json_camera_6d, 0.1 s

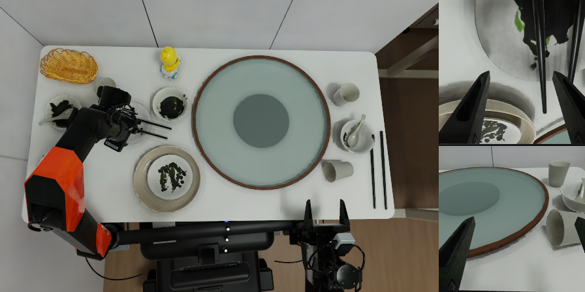R 300 164 736, 0 -99 15, 100 1 8, 90. L -276 -33 803, 2 8 100, 46 -89 7, 58. Camera 853, 5 -17 -98
{"right": {"position": [0.300, 0.164, 0.736], "rotation": [0.082, -0.150, -0.985, 0.997, 0.010, 0.082], "gripper": 0.090}, "left": {"position": [-0.276, -0.033, 0.803], "rotation": [-0.889, -0.455, 0.056, 0.458, -0.887, 0.067], "gripper": 0.058}}

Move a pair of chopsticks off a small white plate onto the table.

{"right": {"position": [0.300, 0.164, 0.736], "rotation": [0.082, -0.150, -0.985, 0.997, 0.010, 0.082], "gripper": 0.090}, "left": {"position": [-0.281, -0.050, 0.807], "rotation": [-0.922, -0.387, 0.023, 0.387, -0.913, 0.128], "gripper": 0.059}}
